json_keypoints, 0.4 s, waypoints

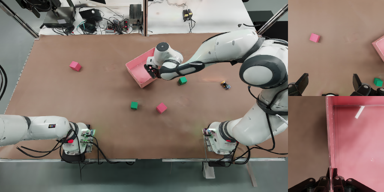R 449 -77 79, 4 1 -100, 82 57 4, 4. L 497 477 553, 4 3 -100, 2 -100 -3, 85. Camera -52 21 935, 35 1 -94, 0 -100 -1
{"right": {"points": [443.5, -78.9, 198.9, 439.0, -83.9, 78.6, 458.3, -70.4, 79.6]}, "left": {"points": [492.5, 473.4, 673.1, 498.2, 424.3, 551.9, 496.2, 528.9, 554.6]}}

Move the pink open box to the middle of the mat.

{"right": {"points": [448.1, -72.3, 198.9, 447.9, -72.6, 78.5, 464.0, -60.8, 80.1]}}
